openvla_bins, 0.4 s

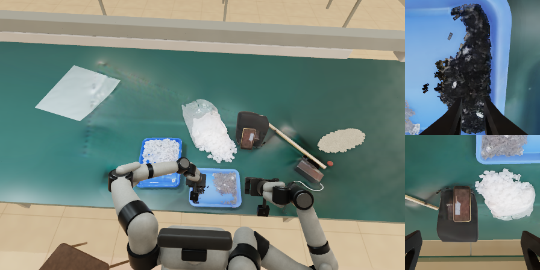R 234 204 930, -2 2 100, -100 -5 -2, 89. L -34 278 1198, -1 56 83, -100 -8 3, 19. Camera 1215, 3 -57 -82

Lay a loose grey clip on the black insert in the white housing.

128 128 128 128 128 128 253 163 141 120 128 132 133 58
